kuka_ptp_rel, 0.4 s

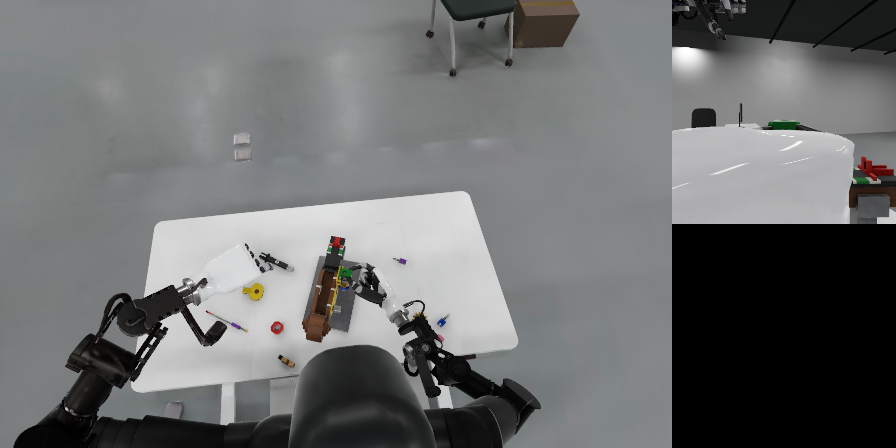R joints 12 -24 46 120 -53 -34 -13, 388 -48 280, 28 91 32, 96 -29 0, 19, tips -57 134 183, -64 173 195, -55 135 143, -77 133 138, -98 136 136. L joints -87 80 -38 -112 93 -31 -30, 331 159 452, 30 -18 -93, 24 -93 26, 46, tips 27 129 194, 33 190 203, 30 137 150, 52 135 148, 72 138 148. Camera 2 -7 1229, 50 -1 -87, -6 -100 -2

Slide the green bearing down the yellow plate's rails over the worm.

R: PTP_REL {A1 -3.15, A2 2.90, A3 2.69, A4 -1.48, A5 -3.07, A6 3.66, A7 -0.57}
R: GRIP(0.0)
L: GRIP(50.1)
L: SET_thumb({thumb_x 0.3, thumb_y -0.9, thumb_z 0.3})
